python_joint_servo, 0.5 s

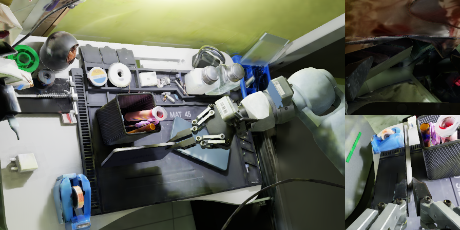R joints -57 24 -1 92 30 1 -77, 271 -211 73, -20 79 -58, 97 7 -24, 9. L joints 86 -25 -66 -83 -15 36 70, 420 570 173, 50 -28 -82, -48 -88 1, 101. Camera 149 209 697, 23 -56 -80, -15 -83 54
right.servo_j([-1.001, 0.427, -0.010, 1.603, 0.520, 0.022, -1.350])
right.gripper.move(0.009)
left.servo_j([1.499, -0.443, -1.145, -1.443, -0.269, 0.622, 1.217])
left.gripper.move(0.101)

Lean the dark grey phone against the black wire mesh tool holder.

right.servo_j([-0.919, 0.404, -0.106, 1.597, 0.526, 0.051, -1.327])
right.gripper.move(0.000)
